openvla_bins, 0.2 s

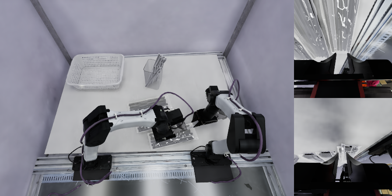R 267 140 938, -12 57 81, 25 81 -53, 25. L 58 203 887, 18 48 86, 26 82 -52, 40. Camera 937, -4 -52 -85

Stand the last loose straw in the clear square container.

129 132 134 129 128 128 80 129 129 131 128 130 127 121
